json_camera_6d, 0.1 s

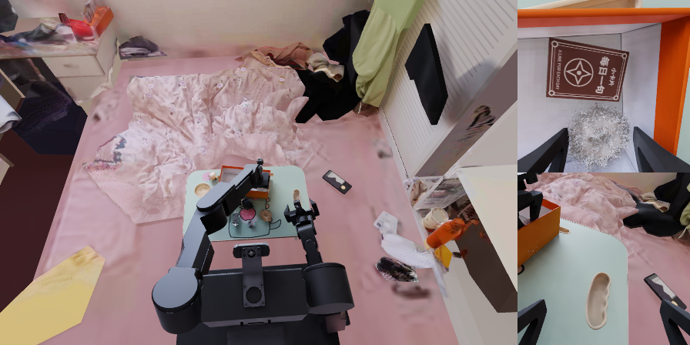R 183 141 1338, -7 -61 79, 94 -32 -15, 99. L 17 70 1463, 25 47 85, 96 1 -29, 53. Camera 1304, -1 -54 -84
{"right": {"position": [0.183, 0.141, 1.338], "rotation": [-0.343, -0.731, -0.590, 0.937, -0.315, -0.153], "gripper": 0.099}, "left": {"position": [0.017, 0.070, 1.463], "rotation": [0.145, -0.885, 0.443, 0.956, 0.011, -0.292], "gripper": 0.053}}

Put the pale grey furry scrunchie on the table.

{"right": {"position": [0.183, 0.141, 1.338], "rotation": [-0.343, -0.731, -0.590, 0.937, -0.315, -0.153], "gripper": 0.099}, "left": {"position": [0.013, 0.079, 1.469], "rotation": [0.145, -0.881, 0.451, 0.961, 0.017, -0.275], "gripper": 0.054}}
